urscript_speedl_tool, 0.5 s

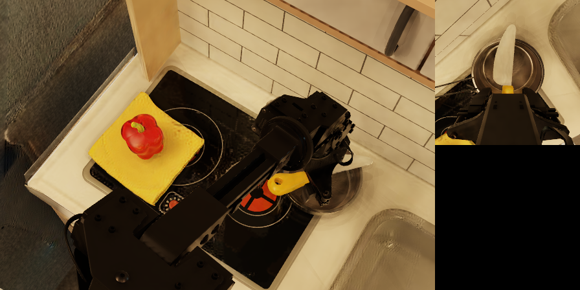R 101 719 274, 1 100 1, 34 0 -94, 42. Camera 765, 0 92 40, 100 0 0

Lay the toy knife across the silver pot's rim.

speedl(in_tool([-0.030, -0.003, -0.080, -0.02, -0.04, -0.03]), a=5)
rq_move(61)
